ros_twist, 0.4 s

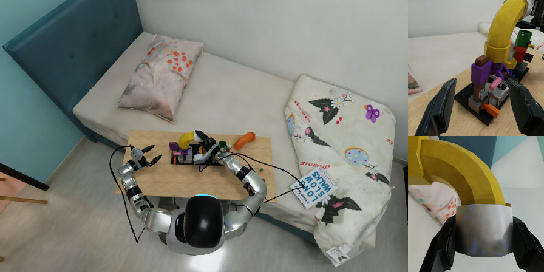R 396 29 327, 65 76 0, -4 3 100, 54. L 328 221 262, 68 -74 0, -74 -68 0, 60. Camera -105 -14 1226, 48 1 -87, 6 -100 2

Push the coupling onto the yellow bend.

right_twist: {linear: {x: -0.002, y: -0.014, z: -0.009}, angular: {x: 0.11, y: 0.00, z: -0.08}}
right_gripper: {position: 0.013}
left_twist: {linear: {x: 0.000, y: 0.000, z: 0.000}, angular: {x: 0.00, y: 0.00, z: 0.00}}
left_gripper: {position: 0.061}
